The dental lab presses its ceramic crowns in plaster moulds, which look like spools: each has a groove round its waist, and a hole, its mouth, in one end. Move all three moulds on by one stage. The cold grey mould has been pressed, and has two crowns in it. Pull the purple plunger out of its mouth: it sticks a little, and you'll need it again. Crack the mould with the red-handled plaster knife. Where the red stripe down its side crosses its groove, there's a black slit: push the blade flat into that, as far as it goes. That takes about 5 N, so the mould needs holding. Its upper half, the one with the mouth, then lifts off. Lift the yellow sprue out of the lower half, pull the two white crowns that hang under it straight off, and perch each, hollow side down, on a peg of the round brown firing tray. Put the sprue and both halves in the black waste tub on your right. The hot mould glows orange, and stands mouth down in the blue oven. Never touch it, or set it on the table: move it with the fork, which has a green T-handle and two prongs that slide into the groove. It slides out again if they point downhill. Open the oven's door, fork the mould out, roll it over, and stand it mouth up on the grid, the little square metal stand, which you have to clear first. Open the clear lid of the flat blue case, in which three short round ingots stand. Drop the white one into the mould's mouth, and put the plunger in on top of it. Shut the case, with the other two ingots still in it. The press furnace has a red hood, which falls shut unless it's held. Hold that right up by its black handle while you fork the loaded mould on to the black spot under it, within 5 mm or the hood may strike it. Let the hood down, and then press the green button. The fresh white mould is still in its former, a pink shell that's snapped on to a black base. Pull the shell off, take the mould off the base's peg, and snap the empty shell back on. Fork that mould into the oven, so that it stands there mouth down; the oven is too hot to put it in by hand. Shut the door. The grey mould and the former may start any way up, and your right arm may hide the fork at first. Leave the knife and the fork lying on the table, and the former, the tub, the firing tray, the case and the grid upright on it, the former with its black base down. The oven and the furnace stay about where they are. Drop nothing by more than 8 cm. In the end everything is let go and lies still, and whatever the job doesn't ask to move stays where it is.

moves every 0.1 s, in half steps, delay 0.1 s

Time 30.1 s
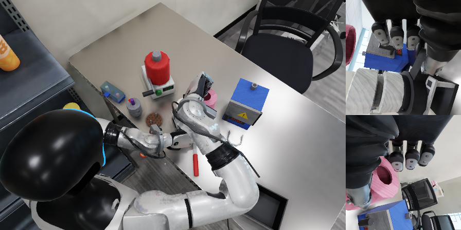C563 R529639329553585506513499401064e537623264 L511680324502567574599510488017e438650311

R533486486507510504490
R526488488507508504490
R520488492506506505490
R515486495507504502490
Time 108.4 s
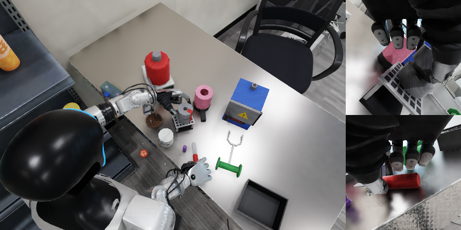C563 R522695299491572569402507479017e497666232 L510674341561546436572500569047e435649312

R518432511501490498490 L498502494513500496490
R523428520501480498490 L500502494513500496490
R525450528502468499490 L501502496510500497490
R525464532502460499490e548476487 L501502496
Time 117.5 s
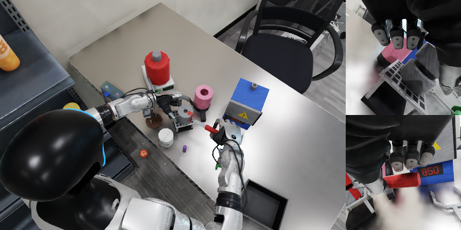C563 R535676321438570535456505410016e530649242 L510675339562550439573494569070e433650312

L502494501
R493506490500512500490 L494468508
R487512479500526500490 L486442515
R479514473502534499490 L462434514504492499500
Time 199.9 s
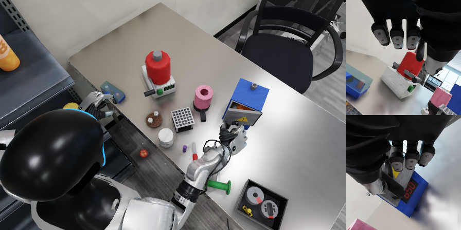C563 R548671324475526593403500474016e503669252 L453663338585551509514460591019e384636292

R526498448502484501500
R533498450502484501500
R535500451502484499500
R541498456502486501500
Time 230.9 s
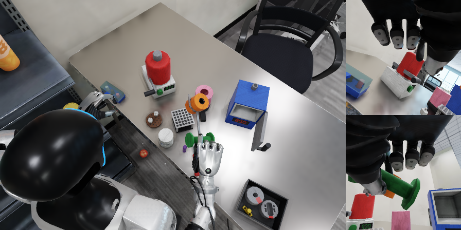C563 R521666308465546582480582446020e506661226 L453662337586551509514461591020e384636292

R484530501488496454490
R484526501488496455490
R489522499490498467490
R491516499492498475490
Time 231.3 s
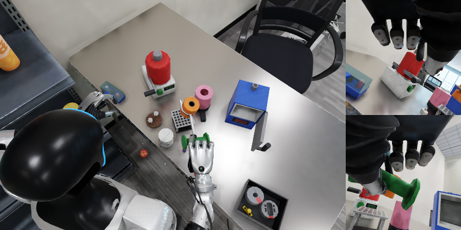C563 R518670309476559577502580440020e506661226 L453662337586551509514461591020e384636292

R493518498492500480490
R493518496492498480490
R494516495492498481490
R496512495494500487490
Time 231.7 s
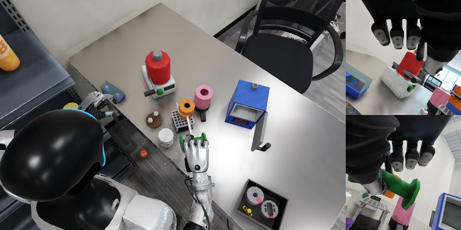C563 R516673310482566573512575435020e507661226 L453662337586551509514461591020e384636292

R499512496493500492490
R501512496494502495490
R499510496
R499504496
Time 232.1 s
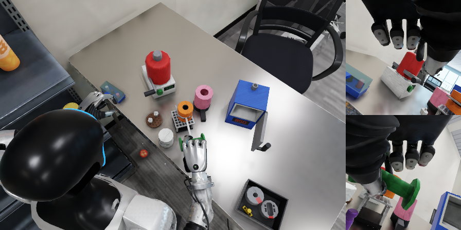C563 R516674310484569570514572432020e507660226 L453662337586551509514461591020e384636292

R501502496
R501500496
R501500496
R501500496
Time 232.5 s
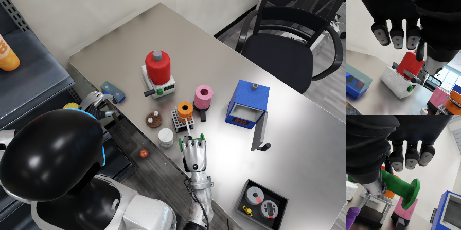C563 R516675309484570570514572432020e507660226 L453662337586551509514461591020e384636292

hold
hold
hold
hold
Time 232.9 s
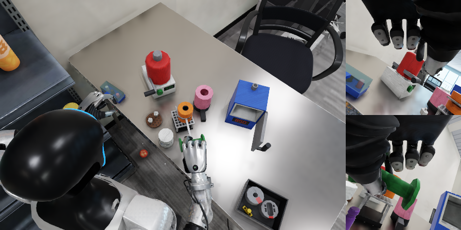C563 R516675309485569571514572433020e507660226 L453662337586551509514461591020e384636292

hold
R496504501
R492510502
R490514503
R492512502
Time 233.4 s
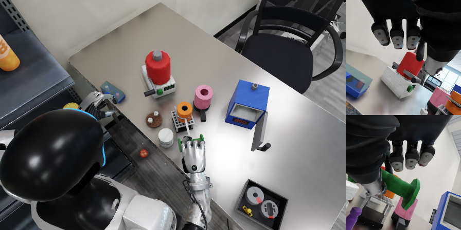C563 R515676309485569571514573433020e506661226 L453662337586551509514461591020e384636292

R497510503
R499508502
R501512502
R501512502e513496502
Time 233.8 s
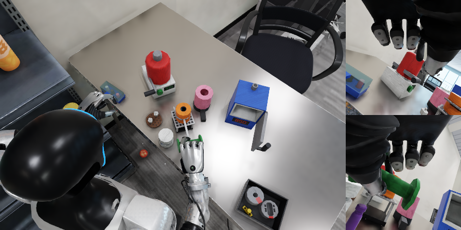C563 R514677309485569571514573433020e506661226 L453662337586551509514461591020e384636292

R501510502e513496500
R501506502
R502504501
R502504501
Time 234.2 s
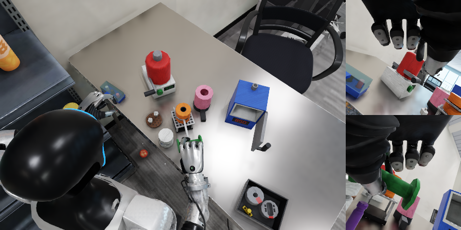C563 R514677310485568572515573433020e507660226 L453662337586551509514461591020e384636292

R502504501
R500504500
hold
R500504500
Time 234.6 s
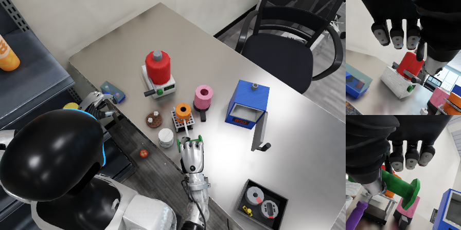C563 R515678310485568571514573433020e507660226 L453662337586551509514461591020e384636292

R500506500
R500506500
R501506498
R501506498
R499504498
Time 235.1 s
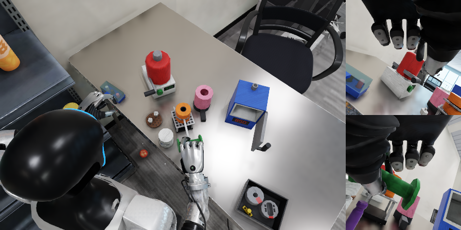C563 R515678310484568572514573434020e507661226 L453662337586551509514461591020e384636292

R499504498
R499504498
R499504498
R499504498
hold
R500500500
R500496500
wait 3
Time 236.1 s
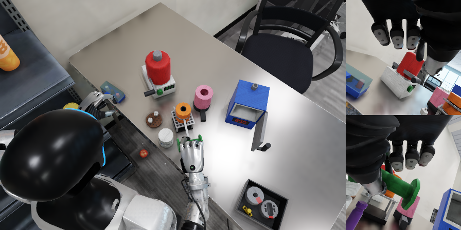C563 R515678310485568571514573433020e507661226 L453662337586551509514461591020e384636292

hold
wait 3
R500496500
R500496500
hold
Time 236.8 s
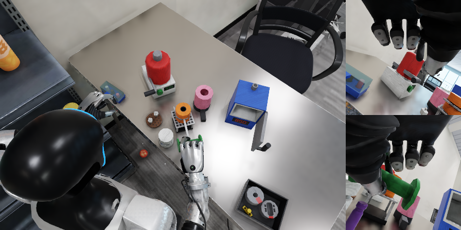C563 R514677310485569571514573433020e507660226 L453662337586551509514461591020e384636292

hold
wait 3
R504498493
R506500486
R507500475
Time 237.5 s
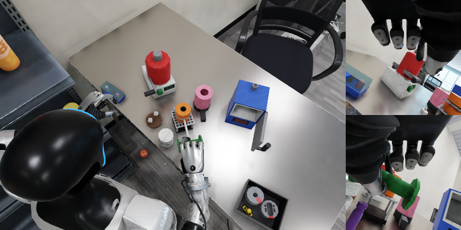C563 R515677309485569571514573433020e507660225 L453662337586551509514461591020e384636292

R507500469
R504498478
R504498480
R504500480
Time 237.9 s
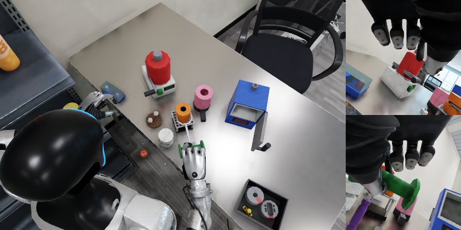C563 R516677304485569571514573433020e506658222 L453662337586551509514461591020e384636292

R506500477
R504500486
R502500487
R502498487e507486489
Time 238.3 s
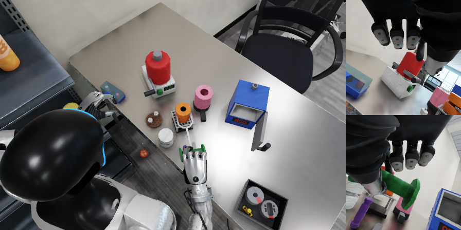C563 R517678301485569571514573433020e506656220 L453662337586551509514461591020e384636292

R504498484e507484488
R504498484
R502498487
R502498493
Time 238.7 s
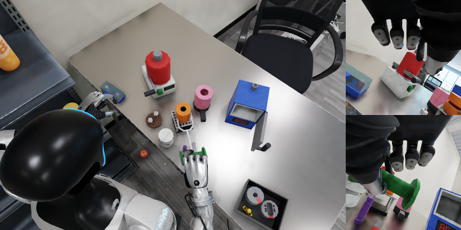C563 R517678298484569571514572432020e507654218 L453662337586551509514461591020e384636292

R503498497
hold
hold
hold
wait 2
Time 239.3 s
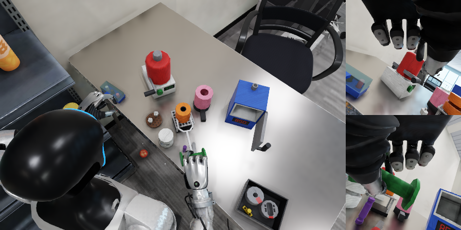C563 R517677298484568571514573433020e507654218 L453662337586551509514461591020e384636292

hold
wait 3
L492510509498492488500
L484520517497484478500
L478530524496476468500
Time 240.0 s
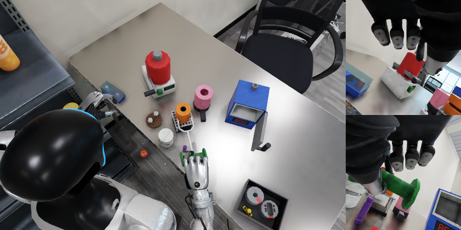C563 R517677298485568571514573433020e507654218 L452664338588545512507461592020e384639291

L474534525496474468500
L474536525496474466500
L475536527496474466500
L475534527495474464505
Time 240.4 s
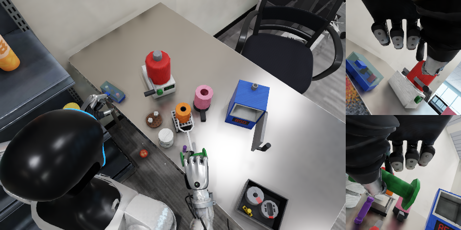C563 R517677298485568571514573433020e507654218 L448670343593527526484465592020e386648288

L474534525494474466505
L472536525493474464500
L472538525493472464500
L473536527493472462500
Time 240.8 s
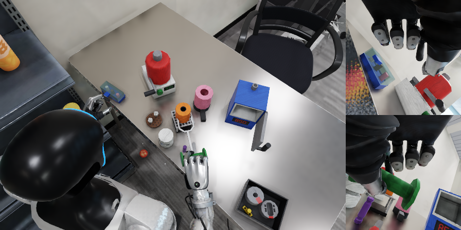C563 R517677298485568571514573433020e507654218 L443676347591508540463473589021e391657286

L473532527493472462500
L473530529495472462505
L473532529495474462505
L475532529495474464505
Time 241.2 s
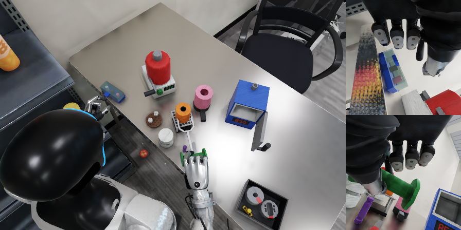C563 R517677298485568571514573433020e507654218 L439682352583491555444487582024e398664284

L475534527495474462500
L477532526493474464500
L478530524494476466500
L484522517497482476500
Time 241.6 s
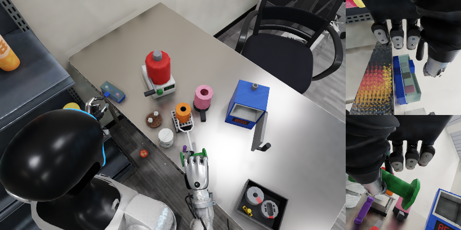C563 R517677298485568571514573433020e507654218 L434688357569477568430503571025e406669284

L490518516498486480500
L496514514497490482500
L500512513497492482500
L502510512497494484500
